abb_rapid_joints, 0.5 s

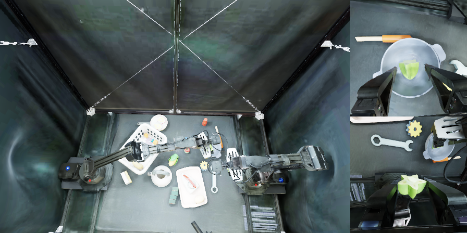R joints 4 -35 34 -10 89 -4, 19 -287 221, 17 3 -98, 97 15 18, 45. L joints 14 59 -56 3 48 -3, 168 -227 63, 17 -60 -78, -97 -24 -3, 53. Camera -228 1 1248, 45 0 -89, 2 -100 1
T_ROB_R: MoveAbsJ [4.3,-34.7,34.0,-9.7,88.5,-3.5], vmax, fine, tool0;
T_ROB_R: g_MoveTo 45.3;
T_ROB_L: MoveAbsJ [13.5,59.4,-55.9,3.5,47.8,-3.0], vmax, fine, tool0;
T_ROB_L: g_MoveTo 53.2;

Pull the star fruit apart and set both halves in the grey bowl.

T_ROB_R: MoveAbsJ [4.7,-32.4,34.4,-10.0,88.5,-3.5], vmax, fine, tool0;
T_ROB_R: g_MoveTo 42.5;
T_ROB_L: MoveAbsJ [13.8,60.6,-56.1,3.5,47.7,-2.7], vmax, fine, tool0;
T_ROB_L: g_MoveTo 42.0;
